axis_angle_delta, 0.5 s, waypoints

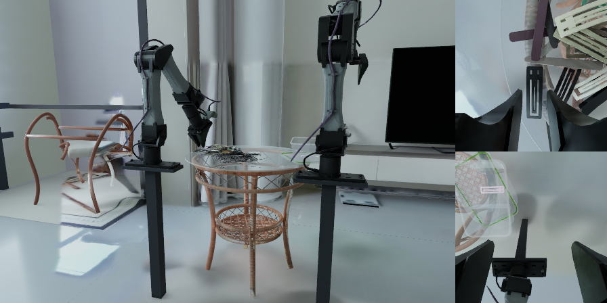R 271 -353 305, 47 -1 -88, 0 -100 2, 87. L 334 252 34, 51 -22 -83, -40 -91 -1, 27. Camera -959 -281 252, 94 29 -18, 30 -95 0

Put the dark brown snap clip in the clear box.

right position: 0.0 0.0 0.0
left position: -0.5 0.2 -2.1; rotation: 0.15 0.99 0.00 3.8; gripper: 2.7
